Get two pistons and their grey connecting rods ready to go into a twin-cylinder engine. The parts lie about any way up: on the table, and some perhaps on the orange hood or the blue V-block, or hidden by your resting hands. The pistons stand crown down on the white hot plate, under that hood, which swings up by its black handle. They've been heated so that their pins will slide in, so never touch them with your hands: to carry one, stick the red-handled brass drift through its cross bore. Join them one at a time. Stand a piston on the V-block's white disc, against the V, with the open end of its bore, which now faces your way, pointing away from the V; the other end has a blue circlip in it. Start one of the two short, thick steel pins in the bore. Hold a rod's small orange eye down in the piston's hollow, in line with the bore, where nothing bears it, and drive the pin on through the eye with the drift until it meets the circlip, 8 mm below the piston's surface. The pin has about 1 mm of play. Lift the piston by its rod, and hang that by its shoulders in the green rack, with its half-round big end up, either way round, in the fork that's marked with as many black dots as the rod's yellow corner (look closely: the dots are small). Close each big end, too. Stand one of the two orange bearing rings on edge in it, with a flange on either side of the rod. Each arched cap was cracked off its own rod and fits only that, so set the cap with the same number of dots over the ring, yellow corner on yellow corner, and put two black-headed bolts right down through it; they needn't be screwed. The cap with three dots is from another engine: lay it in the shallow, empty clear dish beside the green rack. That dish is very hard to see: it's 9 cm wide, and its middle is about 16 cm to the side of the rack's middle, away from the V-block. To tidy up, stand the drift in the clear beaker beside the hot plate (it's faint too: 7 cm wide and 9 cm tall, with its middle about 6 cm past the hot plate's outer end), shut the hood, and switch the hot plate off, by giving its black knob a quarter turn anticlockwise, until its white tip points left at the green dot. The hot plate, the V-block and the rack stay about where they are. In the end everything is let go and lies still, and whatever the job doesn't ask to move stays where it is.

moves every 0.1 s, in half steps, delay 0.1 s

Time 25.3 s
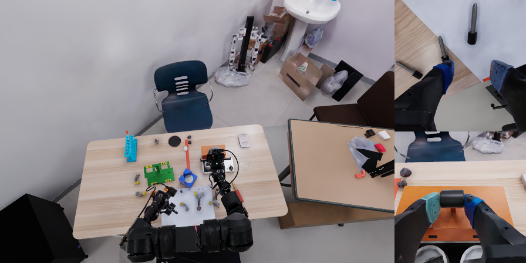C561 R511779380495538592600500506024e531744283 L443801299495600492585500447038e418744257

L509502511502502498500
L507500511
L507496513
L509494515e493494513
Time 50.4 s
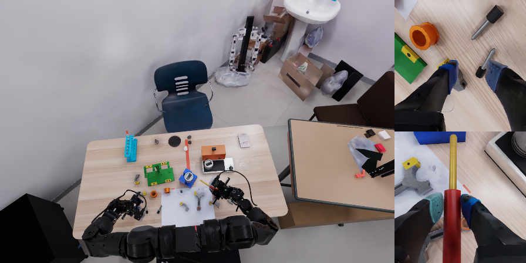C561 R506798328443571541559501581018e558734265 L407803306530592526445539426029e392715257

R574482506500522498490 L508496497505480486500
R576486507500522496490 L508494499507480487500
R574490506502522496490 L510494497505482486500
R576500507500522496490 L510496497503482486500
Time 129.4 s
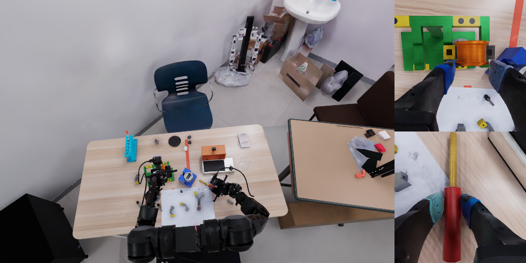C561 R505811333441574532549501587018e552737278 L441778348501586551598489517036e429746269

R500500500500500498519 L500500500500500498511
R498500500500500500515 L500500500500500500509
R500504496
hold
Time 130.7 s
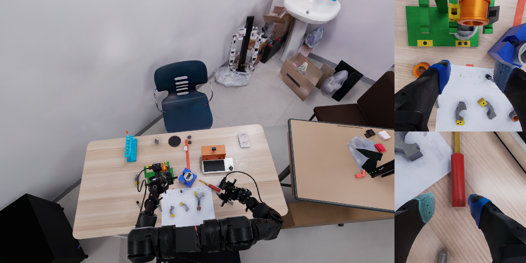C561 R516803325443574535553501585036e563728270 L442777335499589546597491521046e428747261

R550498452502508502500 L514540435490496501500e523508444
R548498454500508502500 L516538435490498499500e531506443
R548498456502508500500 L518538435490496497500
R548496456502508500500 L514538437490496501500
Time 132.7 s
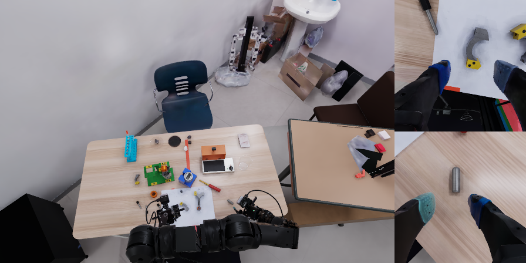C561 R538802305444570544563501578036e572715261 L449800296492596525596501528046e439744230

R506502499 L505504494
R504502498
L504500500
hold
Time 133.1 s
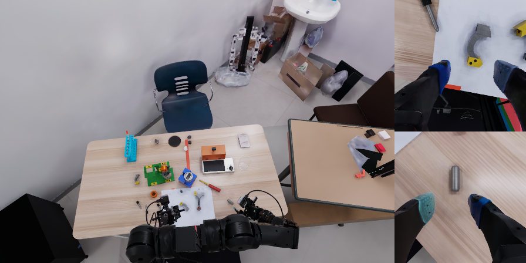C561 R538802304445571544563501578036e572715261 L449801295492597524596501529046e440744230

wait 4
R492514505500500500495 L501516506500500498483
R483526511500500500495 L501530512500500498483
R481524512 L499526512500500498491
R487520511 L497520510
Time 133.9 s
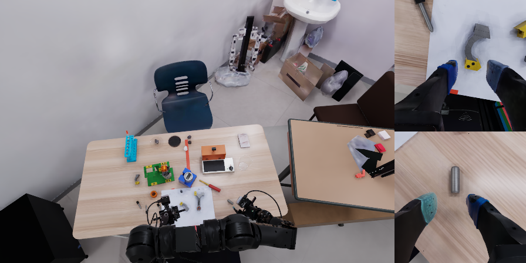C561 R537805305445570545563500577032e571718261 L449805295493597524596500529030e440745231

R491520509 L497520508
R489518507 L497520506
R491514507 L497518508
R493508505 L497510506
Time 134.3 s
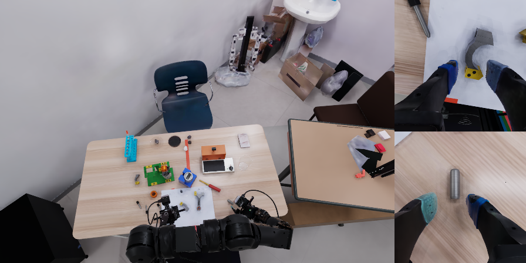C561 R535808307445570545564500577031e568722261 L449809296493597524596499529030e441745232

R493510505 L499508506
R492512503 L499512506
R490514505 L499514506
R493510505 L497510506
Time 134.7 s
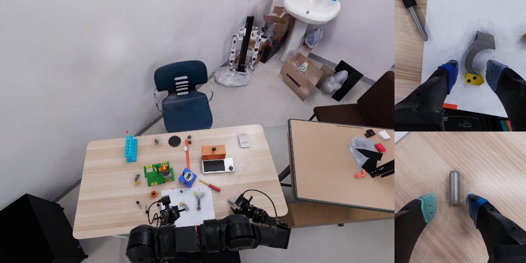C561 R534810308445570545564500577031e567724262 L449811297493597524596499529030e441746233

R496504504 L497504506
L499500506
L500500504
L500500504
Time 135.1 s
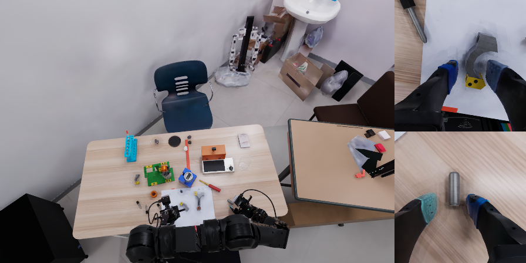C561 R534811308445570545564500577031e566725262 L449812297493597524596500529030e441746234

hold
hold
hold
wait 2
R500500500500500500469 L500500500500500500470
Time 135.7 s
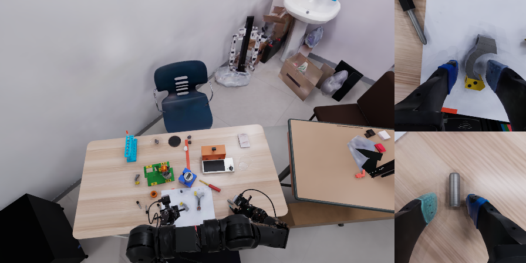C561 R533811308445570545563500577031e566725262 L449812297493597524596499529030e441746234

R500500500500500500469 L500500500500500500470
R500500500500500500484 L500500500500500500485
R500500500500500500488 L500500500500500500488
R500500500500500500488 L500500500500500500488
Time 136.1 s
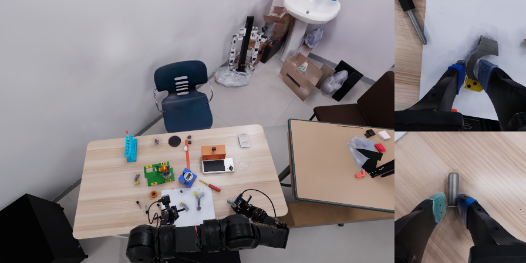C561 R533811308445570545563500577012e567724262 L449812297493597524596499529013e441746234

R500500500500500500488 L500500500500500500488
R502468502 L498468498
R504436504502502498490 L499436494498502500490
R476444518504498500490 L493448505500512502490
R443468531502492504490 L495478514502522502490
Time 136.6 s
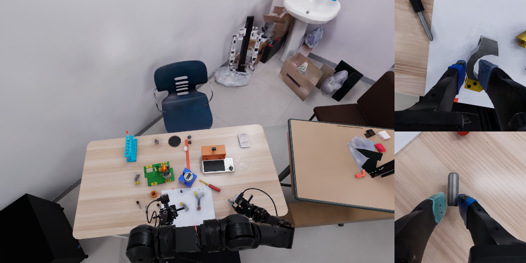C561 R534805308446572544563500577012e569720262 L449805298494597524596499528013e440746233

R433480536501492506490 L495492516500526502490
R436480543504492504490 L492496517500526500490
R436484543504492502490 L491500515500526500490
R434484544504492502490 L489502513500524502490
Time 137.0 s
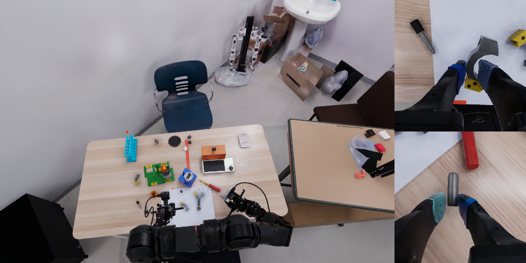C561 R522802314443572541559501581012e568722264 L448803301499597525599498511013e435746235

R434486542502492502490 L489502511498526504490
R434486544502492502490 L491502513498528502490
R438488541504492502490 L491502513500526502490
R438488539504492502490 L489502513500524502490
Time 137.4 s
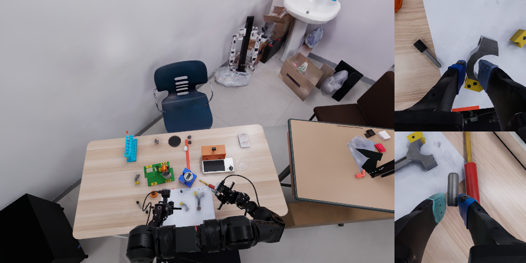C561 R509800323441571538554500584012e563729268 L446804304503597525600499492013e430746239

R440492539500492502490 L493500513500524502490
R438490541502494502490 L490500517500524502490
R440494541502494500490e456532526 L490500517500530502490
R438500539 L486502519500534502490
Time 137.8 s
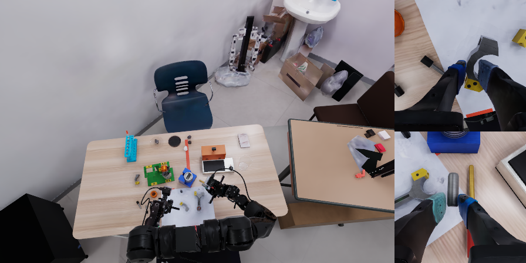C561 R496799329438571534549500587012e556734274 L445804306507597524597499474013e426746243

R459500531 L489502515500522502490
R476498526 L489500515500524502490
R482504521 L490502517500534502490
R480500518 L484502523502536504490
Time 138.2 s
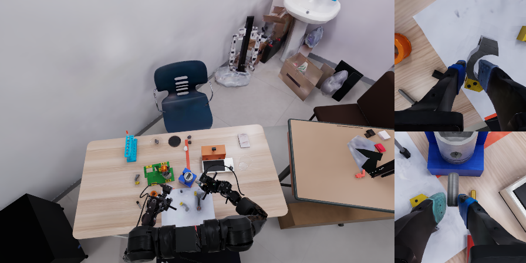C561 R488800335438571533548501588012e549738278 L443804310512597522589499455013e422745247

R485500513 L484500523500536502490
R493502505 L484500523500538502490
L482500524500538502490
L484502523500536502490
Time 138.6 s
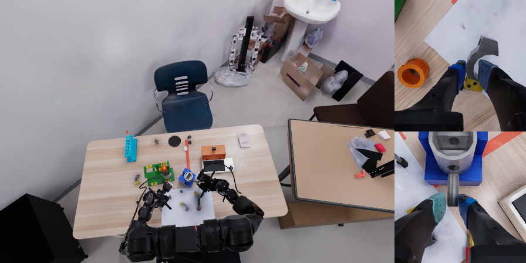C561 R485800336437570534548500588012e547739280 L441804314518597518573499432013e417744254

L484502525500536504490
L484514517500528504490e468476541
L485522513502518504490e469476533
L484522503497512506490
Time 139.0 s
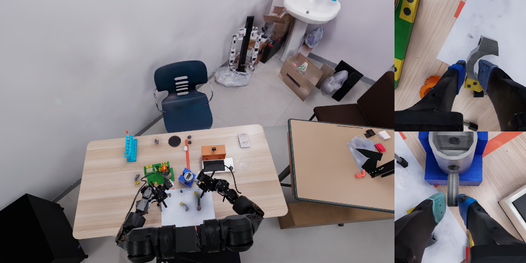C561 R485800336437570534548501588012e547739280 L439805319522596515557500418013e413741261

L492518501498506504490
L496516502
L502518498e489488513
L502516498500500500490e485486515
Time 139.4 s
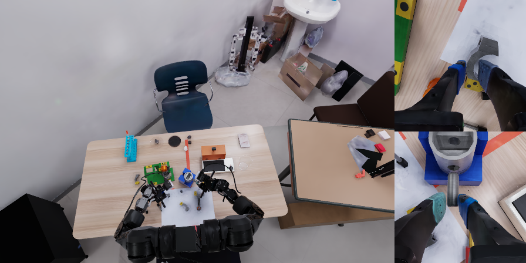C561 R485800337437570534548500588012e547739280 L438809319521597513554500416013e412740264

L492516497
L494514497
L496508498
Le493494505
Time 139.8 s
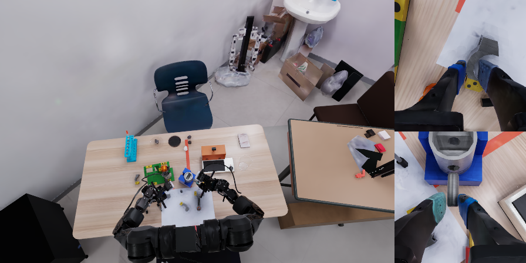C561 R485800337437570534548500588012e547739280 L438811319521597513554499416013e411738266

Le493494505
L496502498
L492502497
L496502498
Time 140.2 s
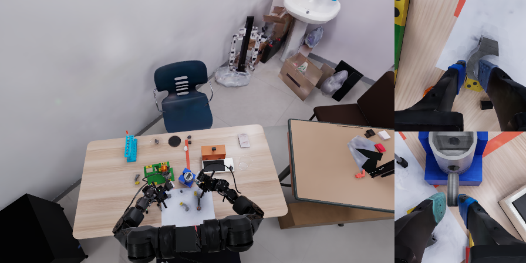C561 R485800337437570534548500588012e547739280 L439812319521597513554500416013e411738267

L496502498
hold
hold
hold
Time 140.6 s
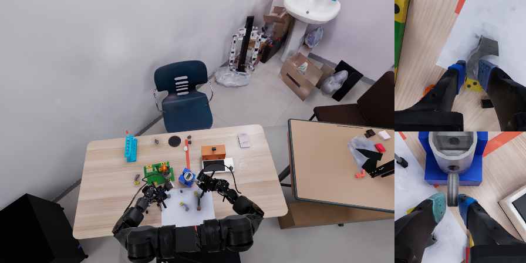C561 R485800337437570534548500588012e547739280 L439812319521597513554500416013e411738267

hold
L500500500500500500517
L500500500500500500517
L500500502500500500513
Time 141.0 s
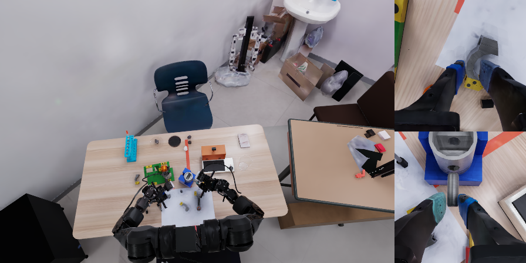C561 R485800337437570534548500588012e547739280 L439812319521597513554500416021e410738267

hold
hold
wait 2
R498500502 L498478496
R496498504502500500490 L495462493
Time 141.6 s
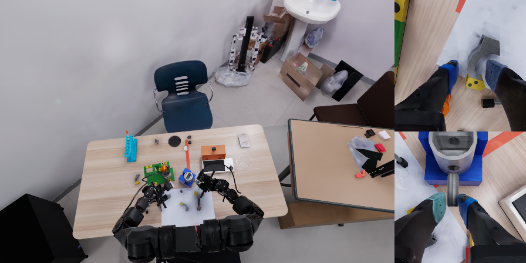C561 R485800337437570534548501588012e547739280 L438811319521597513554500416029e410737267

R496498504 L493458493500498500500
R496498502 L495468493
L498482496e480482502
L498490496500484500500e486486499
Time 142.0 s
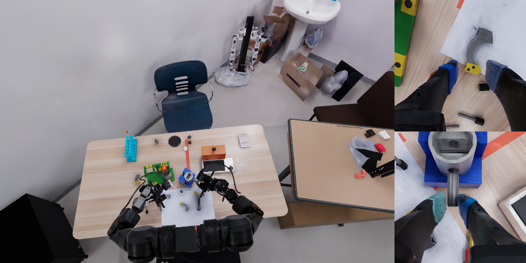C561 R485800337437570534548500588012e546740280 L437805318521597513555499416029e407735265

L500490498500472500500
L508492497500468498500
L509498493500466500500
L509498493500464498500
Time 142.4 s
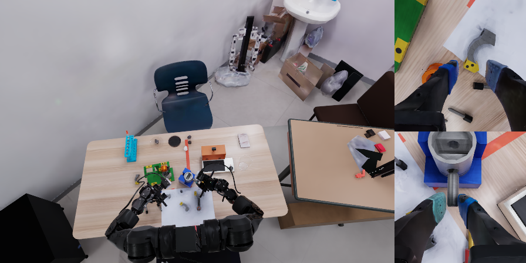C561 R485800337437570534548500588012e546740280 L437803318517597518571501429029e405734264

L513496493498464496500
L511498493498464498500
L512498495500466498500
L510498495498466498500
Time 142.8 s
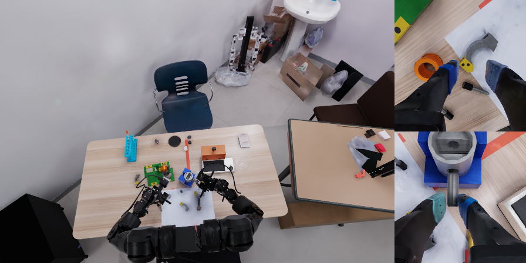C561 R485800337437570534548500588012e546740280 L438802318511597522587501451029e407736261

L508498495498464498500
L508496495500464498500
L509498493500464498500
L508498495500464498500
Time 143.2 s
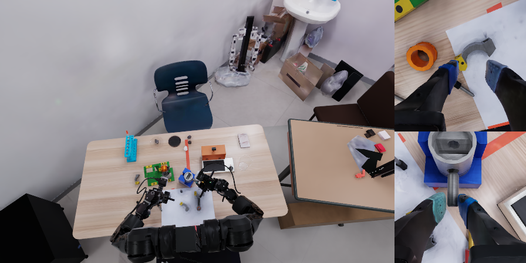C561 R485800337437570534548500588012e546740280 L438802318505597525597501476029e410739259

L508498495500466498500
L508498495500466498500
L508498495498464498500
L508498495498464498500e542524484
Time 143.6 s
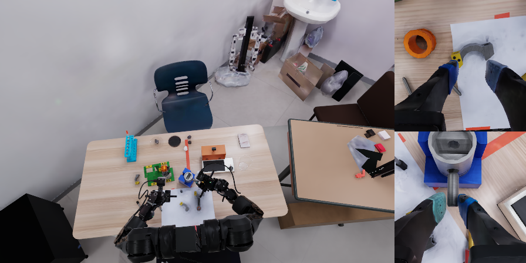C561 R485800337437570534548500588012e546740280 L439802318499597526600501502029e414742258

L508496497500464498500e548526480
L509500491498460496500
L505502490498462498500
L505502494498480498500
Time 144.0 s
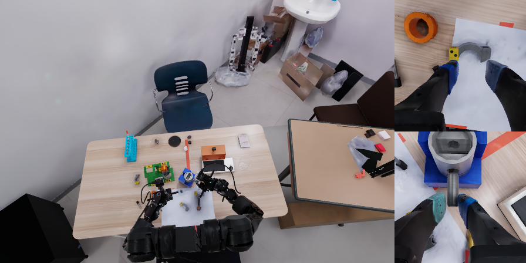C561 R485800337437570534548500588012e546740280 L440801318492597525596501528029e421745256

L505502494498494498500e519508490
L503502494e517506491
L505502492
L503502494
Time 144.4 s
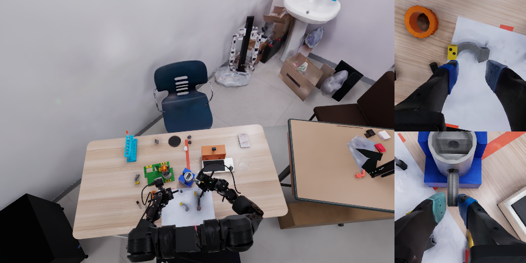C561 R485800337437570534548500588012e546740280 L440801318491597524594500534029e424747255

hold
hold
hold
hold
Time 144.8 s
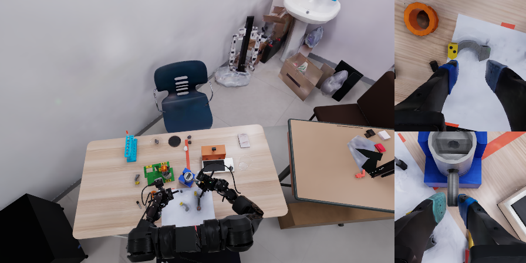C561 R485800337437570534548500588012e546740280 L440801317491597524594500534029e424747255

hold
hold
R494498501498500498490 L498508502500504500540
R488498505494500495490 L498516504500510500540
R485498507 L495520508500510500533
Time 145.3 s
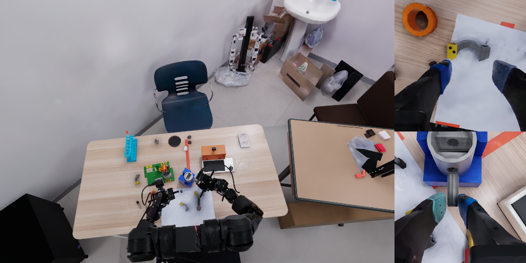C561 R484800337439572533548500588012e546740280 L440802317492597524595500532052e425747255

R487498509 L493518509502508500514e526508496
R493502505 L495520512e537512495
R493502505 L500526504500500498500
R496502502 L500524502
